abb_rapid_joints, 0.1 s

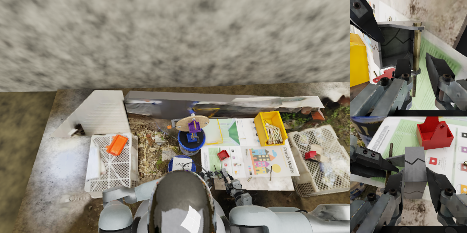R joints -49 6 -67 119 44 35 43, 244 -288 65, 79 22 -57, 26 -97 0, 26. L joints 40 -70 46 -97 68 -2 27, 259 -243 27, 21 -79 -57, -15 55 -82, 19. Camera 59 8 1267, 44 1 -90, -1 -100 -2
T_ROB_R: MoveAbsJ [-49.1,6.0,-67.3,119.4,44.3,35.2,42.6], vmax, fine, tool0;
T_ROB_R: g_MoveTo 25.7;
T_ROB_L: MoveAbsJ [40.4,-69.8,46.3,-96.9,67.8,-2.1,27.4], vmax, fine, tool0;
T_ROB_L: g_MoveTo 18.9;

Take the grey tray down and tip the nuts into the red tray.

T_ROB_R: g_MoveTo 14.5;
T_ROB_L: g_MoveTo 17.5;
